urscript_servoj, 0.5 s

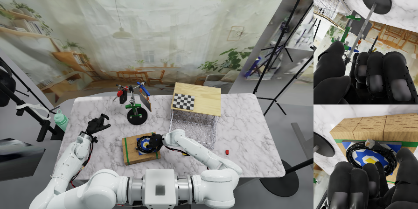R joints -67 -59 37 -103 -74 -36 23, 328 39 106, -30 17 -94, -49 -87 0, 39, tips -4 -120 194, 15 -158 195, 11 -119 114, 15 -111 103, 21 -115 96. L joints 122 -25 -99 -100 5 -24 16, 439 326 269, 29 -86 -42, 96 24 16, 30, tips -30 137 200, -21 164 200, -11 118 119, -7 115 105, 2 117 92. Camera -119 -7 1290, 56 2 -83, -1 -100 -3
servoj([-1.1749, -1.0321, 0.6371, -1.7950, -1.2936, -0.6334, 0.3956]) # right
rq_move(147) # right
set_thumb([-0.004, -0.120, 0.194]) # right
set_index([0.015, -0.158, 0.195]) # right
set_middle([0.011, -0.119, 0.114]) # right
set_ring([0.015, -0.111, 0.103]) # right
set_little([0.021, -0.115, 0.096]) # right
servoj([2.1345, -0.4336, -1.7278, -1.7432, 0.0930, -0.4198, 0.2711]) # left
rq_move(171) # left
set_thumb([-0.030, 0.137, 0.200]) # left
set_index([-0.021, 0.164, 0.200]) # left
set_middle([-0.011, 0.118, 0.119]) # left
set_ring([-0.007, 0.115, 0.105]) # left
set_little([0.002, 0.117, 0.092]) # left

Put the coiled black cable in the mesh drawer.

servoj([-1.1952, -1.0346, 0.6210, -1.7751, -1.3358, -0.6109, 0.3596]) # right
rq_move(156) # right
set_index([0.015, -0.158, 0.194]) # right
rq_move(164) # left
